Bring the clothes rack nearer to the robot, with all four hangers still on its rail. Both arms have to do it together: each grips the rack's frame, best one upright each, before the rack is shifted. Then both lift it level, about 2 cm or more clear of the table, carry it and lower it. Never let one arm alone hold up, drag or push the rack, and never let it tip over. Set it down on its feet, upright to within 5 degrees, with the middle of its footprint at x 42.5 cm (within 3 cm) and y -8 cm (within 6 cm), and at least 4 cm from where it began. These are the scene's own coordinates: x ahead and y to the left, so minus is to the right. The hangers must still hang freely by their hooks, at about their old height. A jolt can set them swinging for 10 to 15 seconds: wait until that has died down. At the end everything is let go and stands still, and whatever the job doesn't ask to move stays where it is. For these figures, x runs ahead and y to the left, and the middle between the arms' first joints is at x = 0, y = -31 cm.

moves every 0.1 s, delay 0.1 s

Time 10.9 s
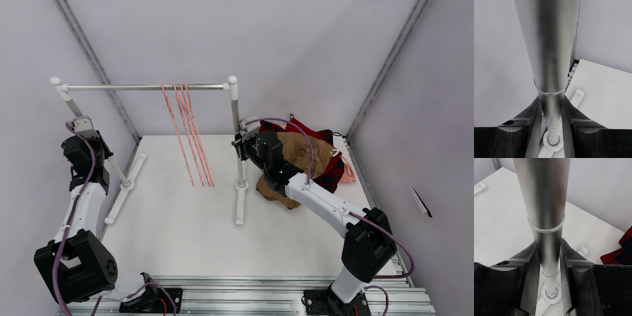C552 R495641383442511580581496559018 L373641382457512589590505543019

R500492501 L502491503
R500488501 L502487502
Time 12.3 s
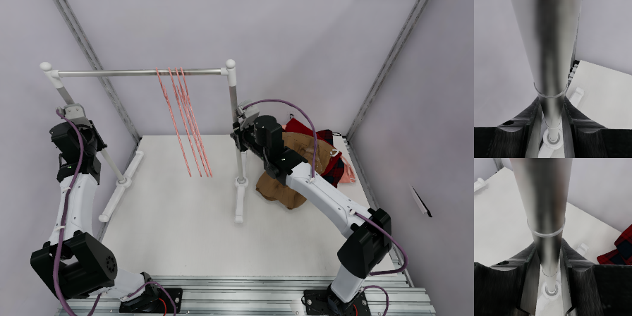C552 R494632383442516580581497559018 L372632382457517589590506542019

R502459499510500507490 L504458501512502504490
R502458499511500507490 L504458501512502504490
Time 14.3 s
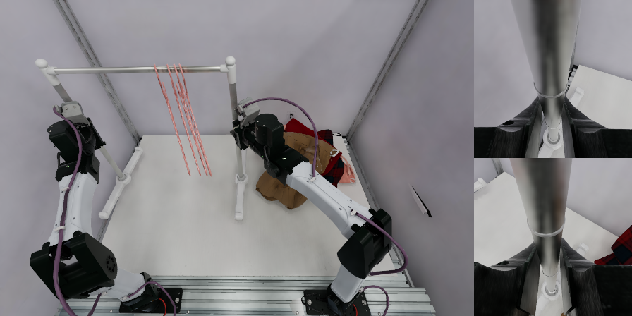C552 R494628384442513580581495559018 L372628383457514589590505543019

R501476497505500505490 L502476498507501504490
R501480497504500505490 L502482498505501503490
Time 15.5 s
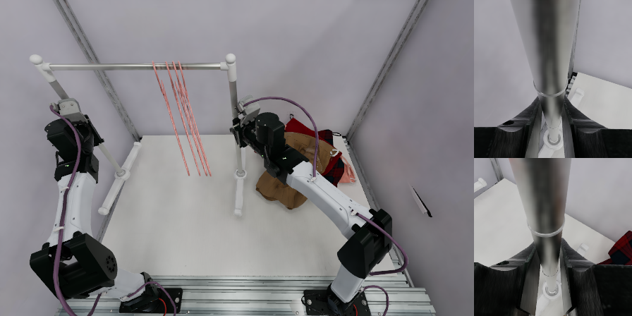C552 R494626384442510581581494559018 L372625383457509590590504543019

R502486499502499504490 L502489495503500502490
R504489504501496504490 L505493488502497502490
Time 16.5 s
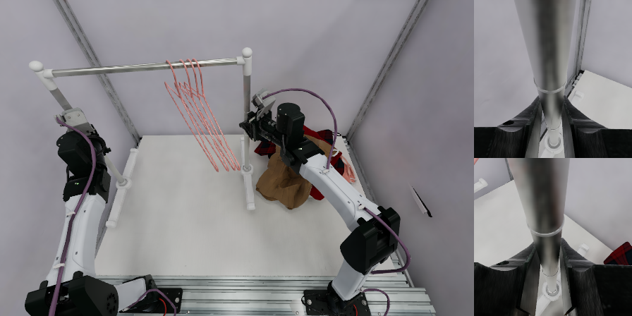C552 R502624388429508570570495571018 L382622368445504583583505555019

R508533490495499498490 L508543489492497496490
R505534494495499498490 L505544494493498496490
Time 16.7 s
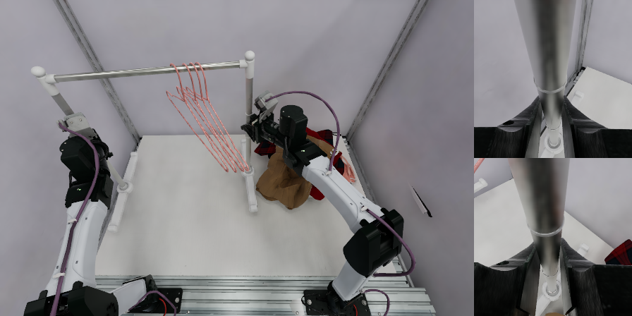C552 R503625387428509569569495572018 L383623365444505583583505556019

R502534497496499499490 L502543496494498496490
R501531498 L501539496495498497490
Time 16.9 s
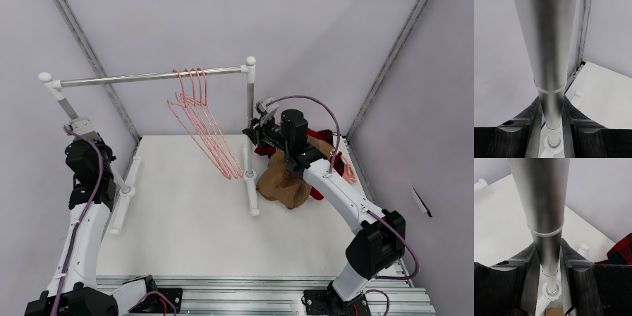C552 R505630386429511569570496572018 L384628365444508582583506556019

R501528498 L501535496496498498490
R501525498 L502532496497498498490
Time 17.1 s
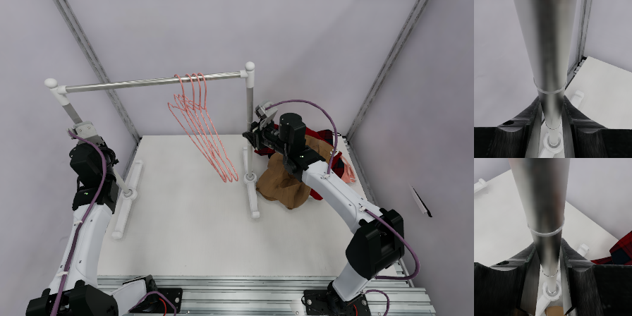C552 R505634386429512569570497572018 L384633365444510582583506556019

R501524498 L502531496498498498490
R501526497499499499490 L502531496497498497490
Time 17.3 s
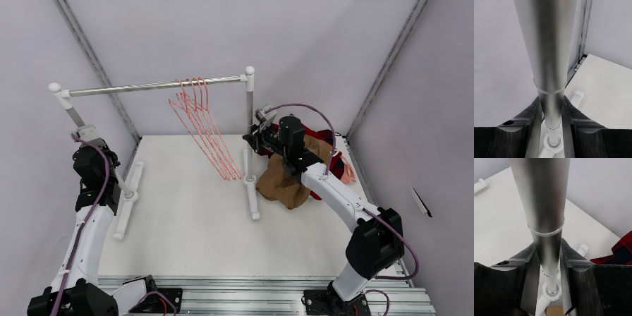C552 R505637386429512569569497572018 L384635365444510582583507556019

R501528497498499497490 L502531496495498496490
R501532497496499496490 L502534496493498495490
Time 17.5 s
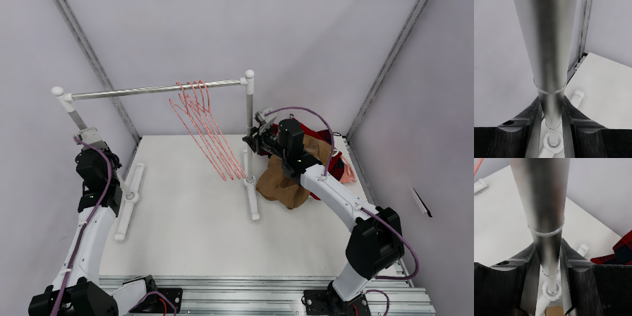C552 R505639386429512569569497572018 L384637365444510582583506556019

R501537497495500495490 L502538496492498494490
R502543497494500494490 L502543496492498494490
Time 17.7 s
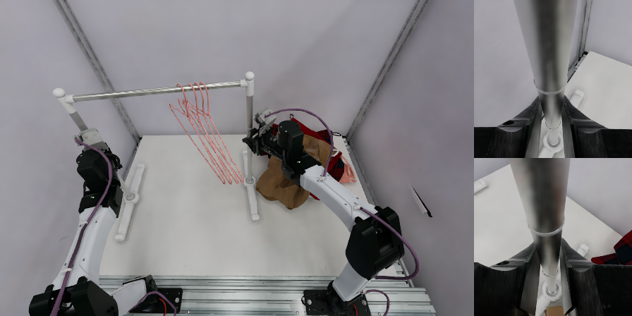C552 R505641386429512569569497572018 L384639364444511582583507556019

R502549497493500493490 L502546496492498494490
R503548497491500492524 L502541497493499495523
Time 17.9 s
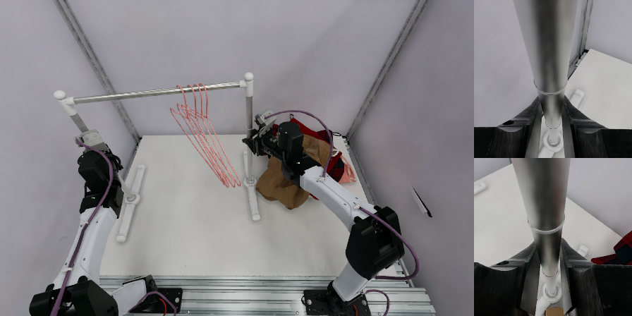C552 R504641386429511569569496572019 L384640364443512581582506557019

R503548497490500492524 L502539496492499496523
R504548497490500492522 L503538496491499496522
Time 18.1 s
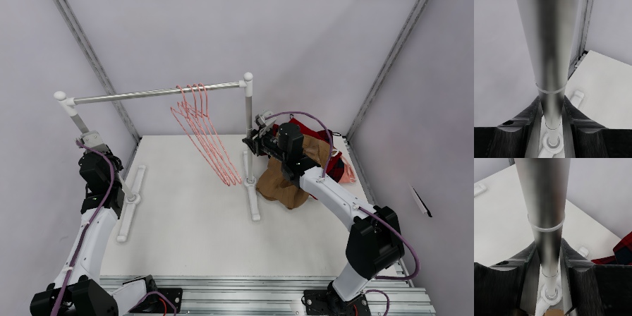C552 R504640387429508570569495572029 L384640365443509582582505557029

R504556496486500491500 L503544495488499495500
R504565496483500489500 L503549494486499494500
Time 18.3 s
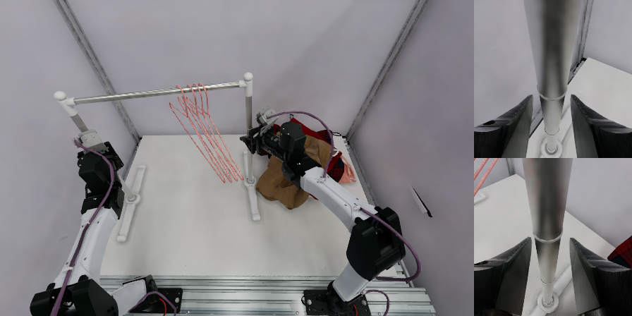C552 R504636387428503570569493572041 L384638365443506582582503557041

R503571496481500489500 L503551494485499494500
R503573496480500488500 L503552494485499494500
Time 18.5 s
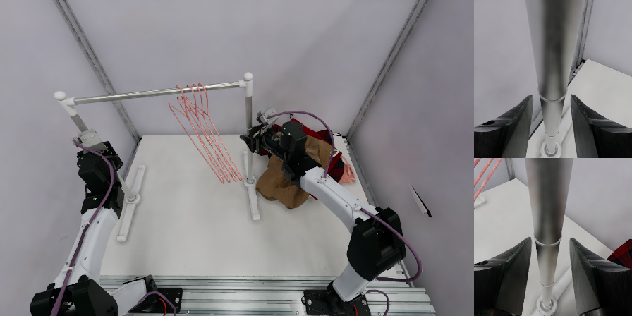C552 R504634387428501570570492571041 L384637365443505582582503557041

R506571493480500489518 L506550490485499494518
R510570489480500489518 L508549486485499495518
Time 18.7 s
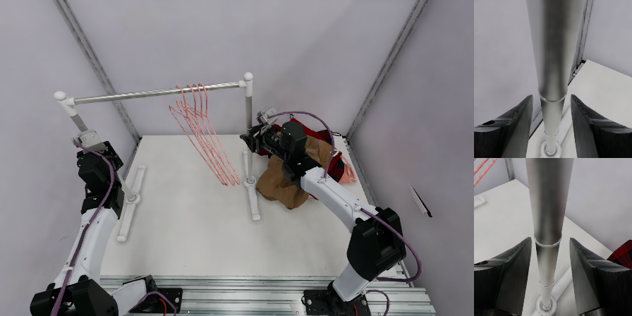C552 R504634387428501570570492571044 L384637365443505582582503557043

R519563480481500490529 L516543475486499496528
R527558471481500491517 L522538466486500496517
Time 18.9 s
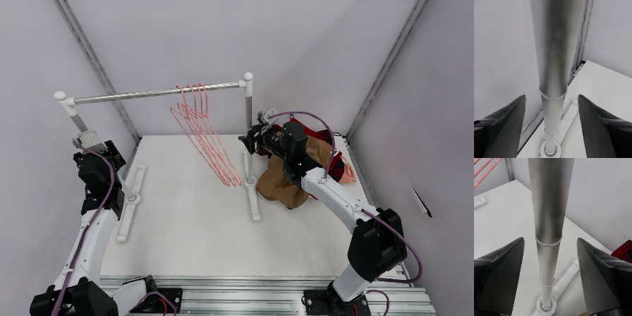C552 R505633386428500570570491571061 L385636364443504582582502557060

R533553467482500492521 L526535459487500497522
R536550466483500492511 L526535457486499497511
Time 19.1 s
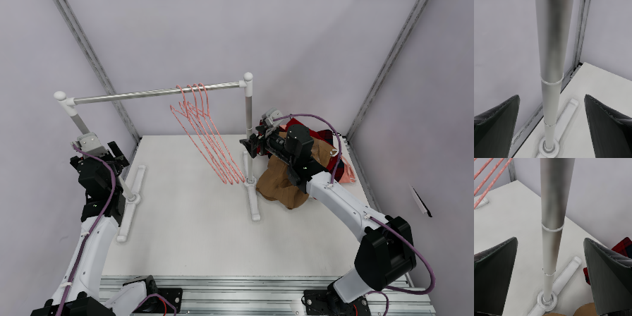C552 R509631381429499570570491571076 L388633360443500582582501557075

R528557474481499492507 L520545466483498497507
R519567482479499491500 L514555476479498497500
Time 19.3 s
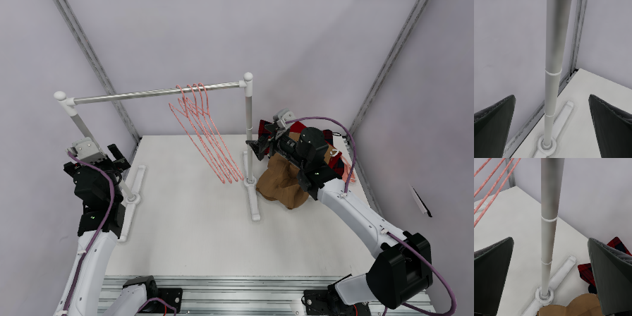C552 R515624376429494570571489570084 L393627352444494583583498556084

R509578493476498490500 L505565489476497496500
R503588500473499489500 L501571497474497496500
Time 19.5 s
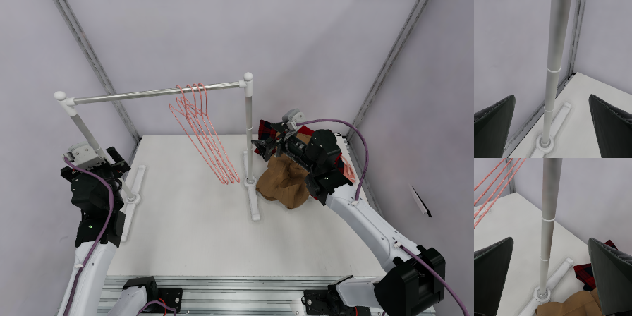C552 R518620372429490570570487570084 L395624349444491582583496556084

R501590504473499489500 L500570501475498497500
R501589504473500489500 L501567502476499497500
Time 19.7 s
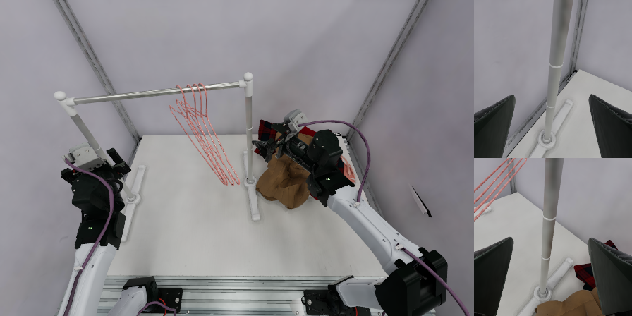C552 R518620372429490569570487570084 L395625348443493582582497557084

R501589504473500489500 L501566502477500497500
R501589505473500489500 L501564502477500497500
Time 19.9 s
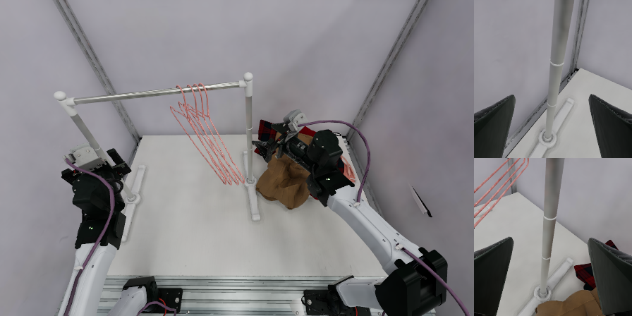C552 R518620372428490569570487570084 L395625348442494581582497558084

R501588504473500489500 L501564502477500497500
R501588504473500489500 L502563502478500497500
